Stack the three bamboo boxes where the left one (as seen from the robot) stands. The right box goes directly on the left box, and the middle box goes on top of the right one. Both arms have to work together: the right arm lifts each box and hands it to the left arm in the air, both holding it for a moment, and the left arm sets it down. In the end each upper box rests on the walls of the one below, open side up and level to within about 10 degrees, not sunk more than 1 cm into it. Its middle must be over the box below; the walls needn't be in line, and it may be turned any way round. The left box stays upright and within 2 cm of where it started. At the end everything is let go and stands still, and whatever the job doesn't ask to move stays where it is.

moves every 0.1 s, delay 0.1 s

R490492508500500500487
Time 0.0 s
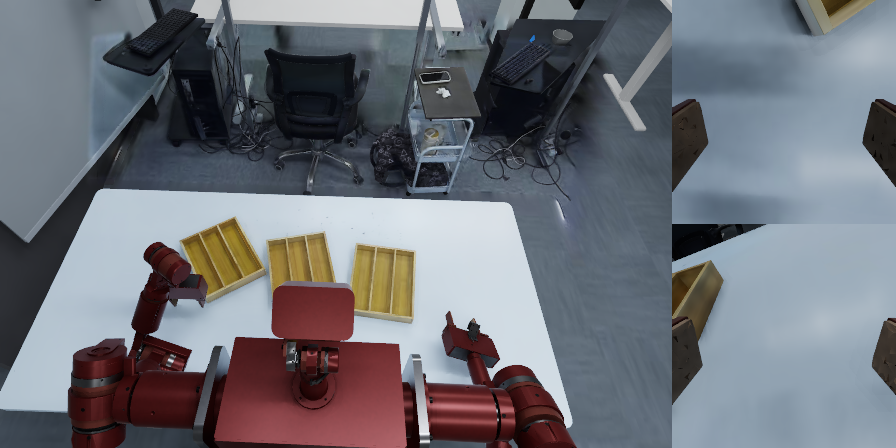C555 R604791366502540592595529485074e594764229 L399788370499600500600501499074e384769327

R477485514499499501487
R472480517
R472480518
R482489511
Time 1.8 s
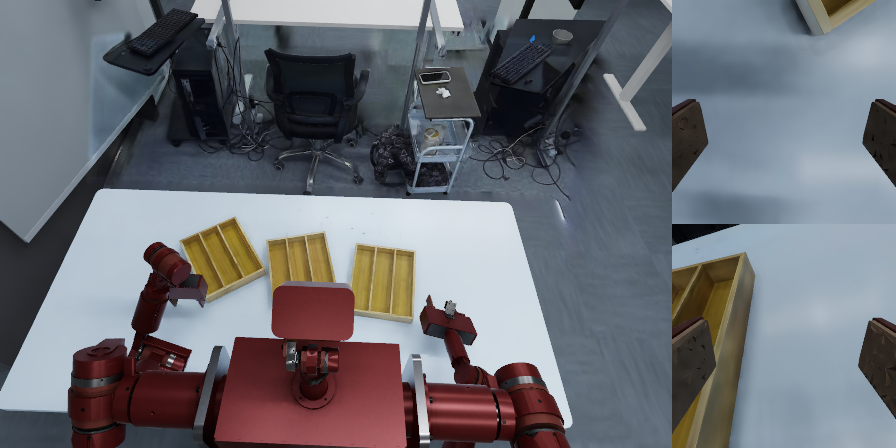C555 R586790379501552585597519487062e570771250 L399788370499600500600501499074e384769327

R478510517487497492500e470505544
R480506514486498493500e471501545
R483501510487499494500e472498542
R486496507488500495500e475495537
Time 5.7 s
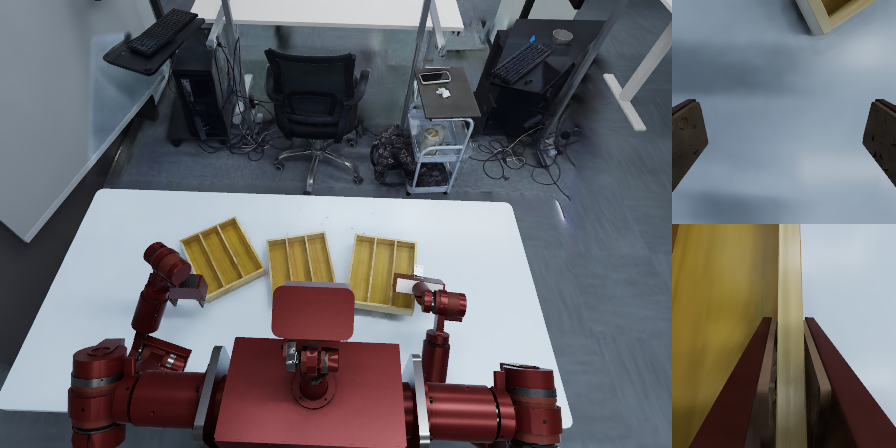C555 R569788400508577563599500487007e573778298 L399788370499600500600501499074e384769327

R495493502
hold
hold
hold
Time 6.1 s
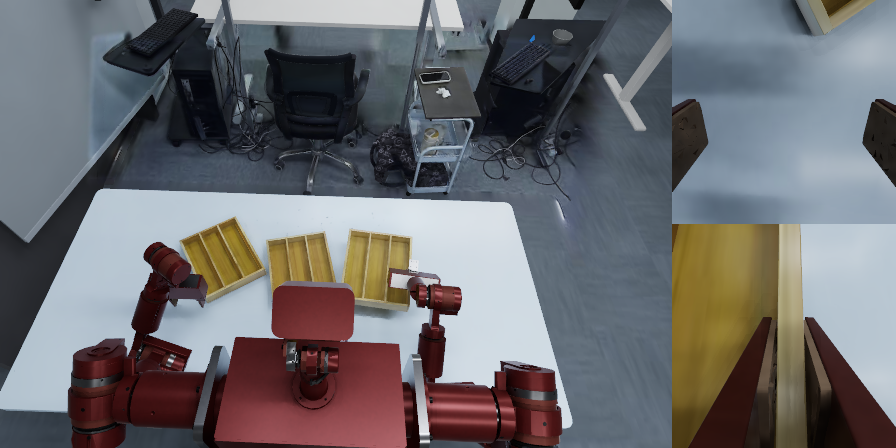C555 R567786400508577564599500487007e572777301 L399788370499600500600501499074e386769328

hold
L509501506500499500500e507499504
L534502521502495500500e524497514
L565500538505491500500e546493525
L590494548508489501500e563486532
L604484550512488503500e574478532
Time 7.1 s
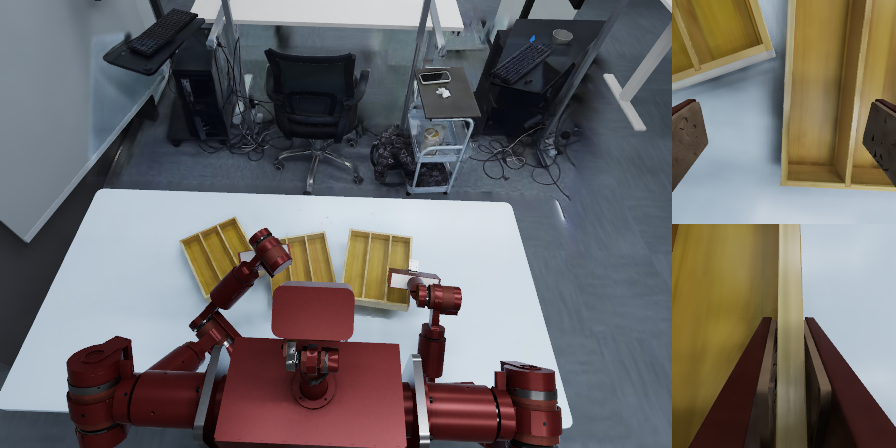C555 R567786400508577564599500487007e572777301 L465776398492595529596500526074e427756343

L519490505505499501500e513493501
L503498501
hold
hold
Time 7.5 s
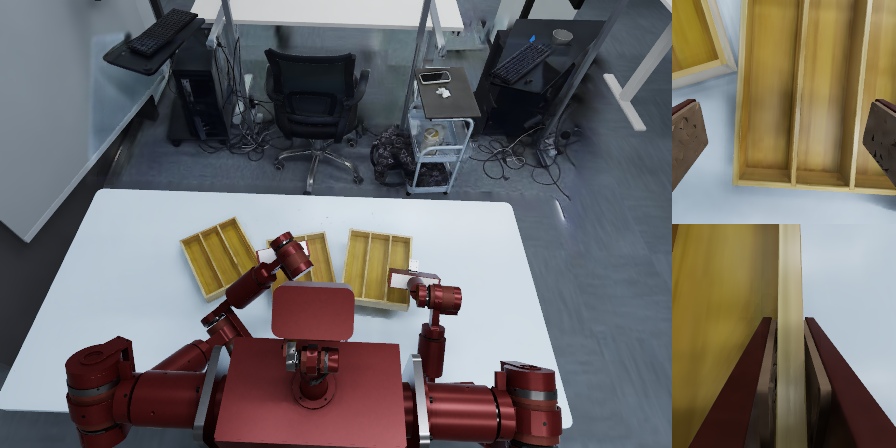C555 R567786400508577564599500487007e571776302 L469773399491594533596500527074e433752343

hold
R489501505500498500494e497498503
R461503516500491501494e488494510
R429503526500483501494e479488519
R408501528500478501494e474483524
R404499522501477500494e473481524
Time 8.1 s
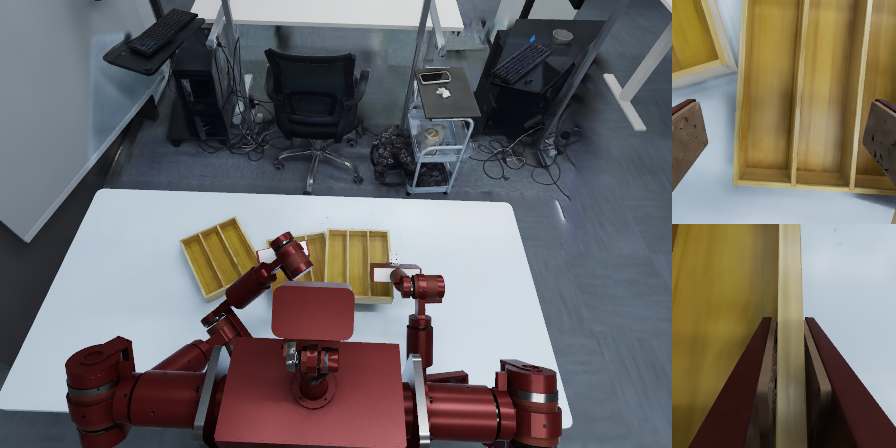C555 R547787408497577564600501504007e566774307 L469773399491594533596500527074e433752343

R417497514501481500494e477483519
R447498507501488499494e485488513
R479498503501495500494e494495505
R496499500
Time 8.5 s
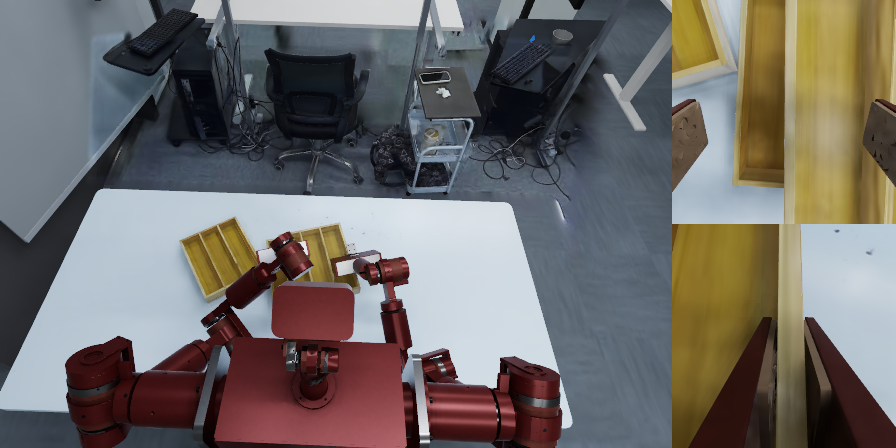C555 R518787414483576562596500527007e558768314 L469773399491594533596500527074e433752343

hold
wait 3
R500488500
R500476500
R499471501e507493523
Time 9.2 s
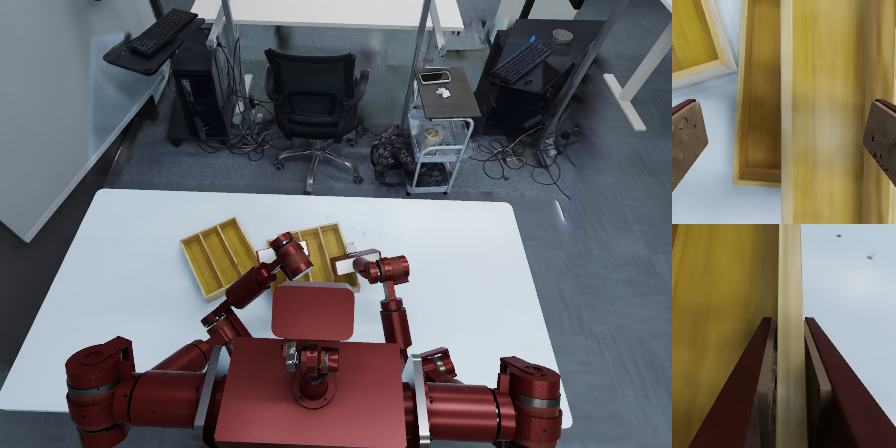C555 R518782414482576562596500528007e559767316 L469773399491594533596500527074e433752343

R500473500e512493527
R501478501
R500483501
R500492500e507496513
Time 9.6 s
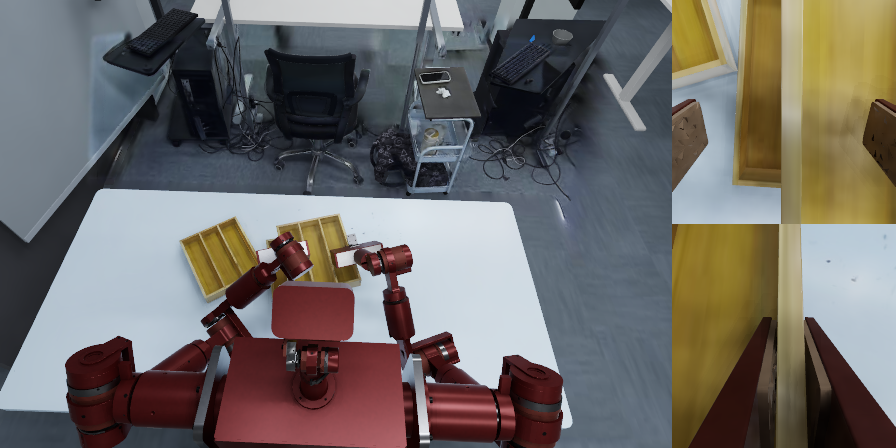C555 R518773414482576562596500528007e561764323 L469773399491594533596500527074e433752343

R500497500e509499510
hold
hold
hold
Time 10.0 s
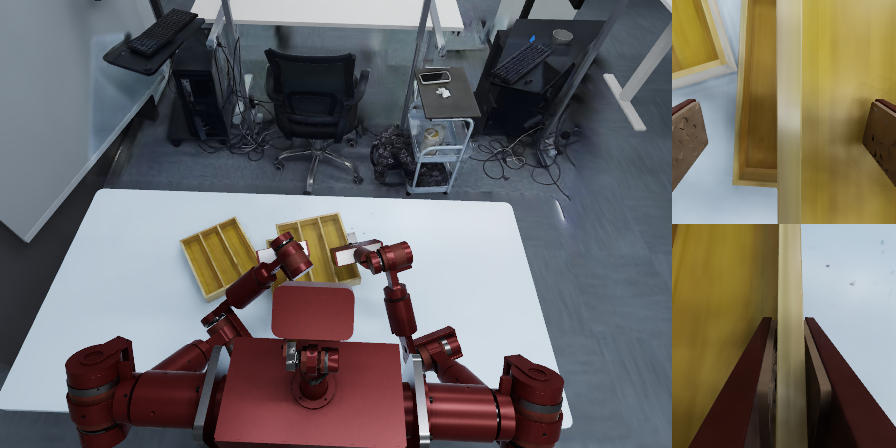C555 R518772414482576562596500527007e562764325 L469773399491594533596500527074e433752343

hold
L500500500500500500460
L500500500500500500460
L500500500500500500460
L500500500500500500462
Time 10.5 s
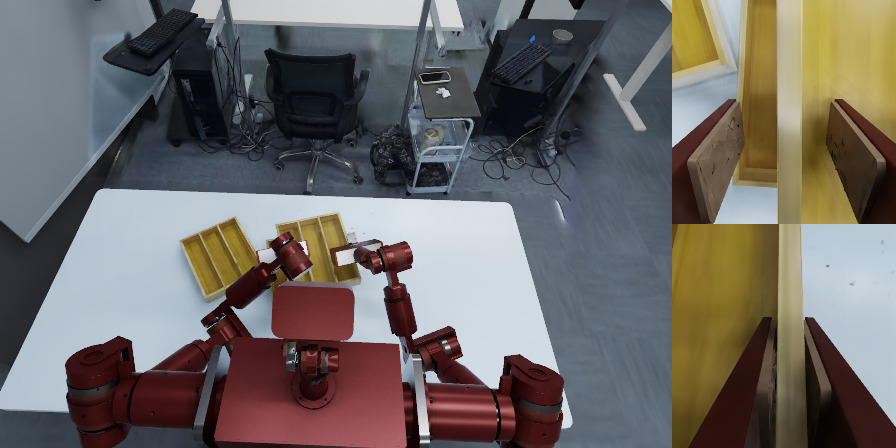C555 R518772414482576562596500527007e562764325 L469773399491594533596500527019e433752343

L500500500500500500480
L500500500500500500493
L500500500500500500493
L500500500500500500493
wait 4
R500500500500500500520
R500500500500500500520
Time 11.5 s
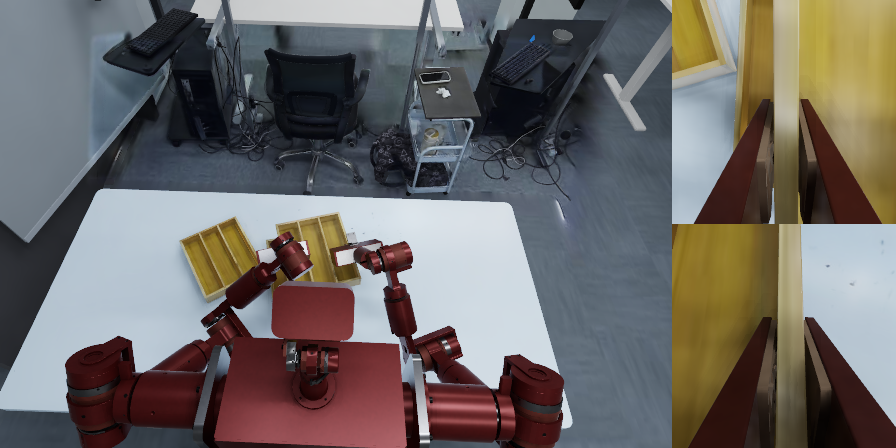C555 R518772414482576562596500527019e562764325 L469774399490594533596500527007e433752343

R500501500500500499507
hold
hold
hold
R502491493500500500513
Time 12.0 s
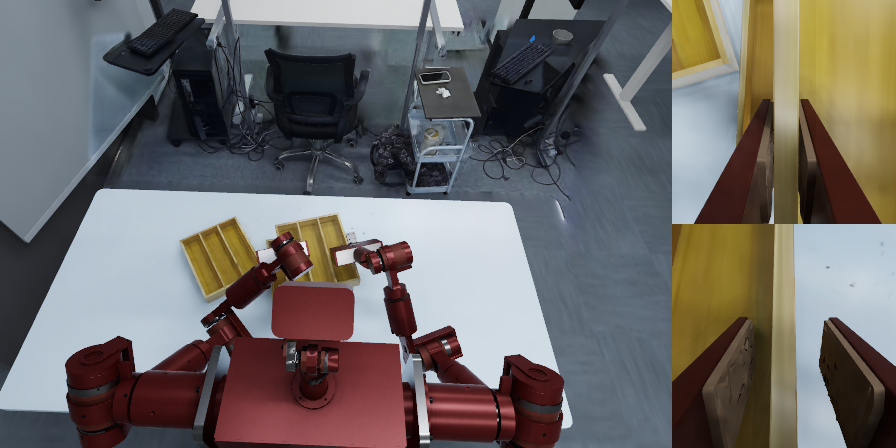C555 R518772414482576562596500527026e563764326 L469774399490594533596501527007e433752343

R504483487500500500513
R506475480500500500524e508496513
R507470475500500500520e510494517
R518471483500500499505
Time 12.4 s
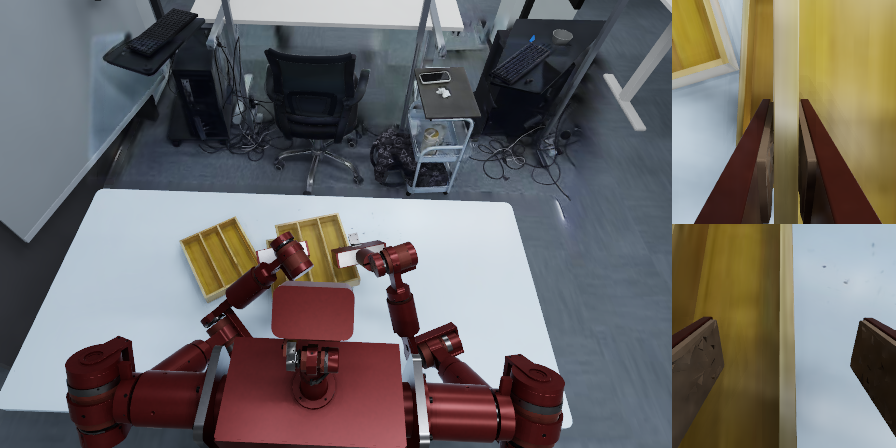C555 R520764407482576562596501527057e563763328 L469774399490594533596501527007e433752343

R526474490
R517486496
R504496499e507499506
R500500500e505500504
